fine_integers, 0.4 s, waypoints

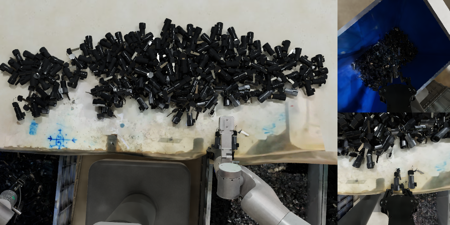R 290 -305 20, 34 0 -94, -2 -100 0, 29. L 149 416 -148, 26 15 -95, 74 -67 10, 29. Camera 299 -151 1292, 8 1 -100, 2 -100 -1
28961,-30469,2000,30946,-357,5376,2931,14888,41592,-14784,-28051,-12635,-4754,2900

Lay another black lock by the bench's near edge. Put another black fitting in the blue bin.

28961,-30455,2013,30945,-375,5396,0,14499,41473,-16099,-28099,-12580,-4739,0
